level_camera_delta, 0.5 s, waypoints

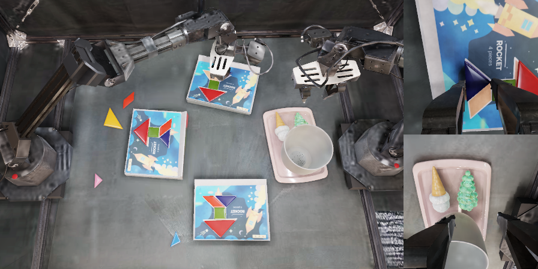R 294 774 414, 2 100 -2, 99 -2 12, 45. L 66 874 544, 11 99 -5, -22 -2 -97, 28. Camera 918, 0 93 37, 100 0 0

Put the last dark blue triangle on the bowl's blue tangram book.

R500500500500500500501 L499503500500500500489
